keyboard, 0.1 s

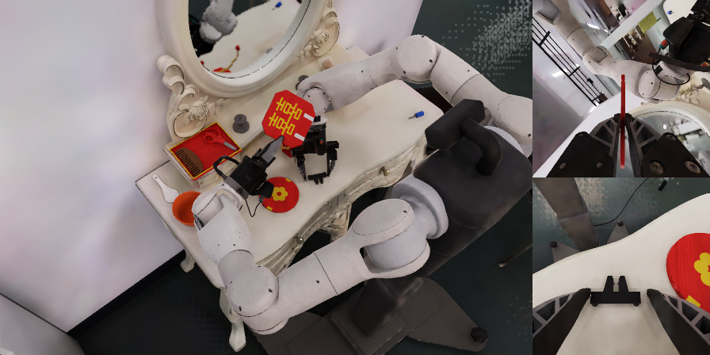R 156 1201 756, 12 85 -51, -97 0 -23, 73. L 29 941 696, 66 -26 71, -27 80 54, 5. Camera 1357, 0 85 52, 100 0 0

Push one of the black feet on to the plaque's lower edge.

R> f1 x40 L> x5
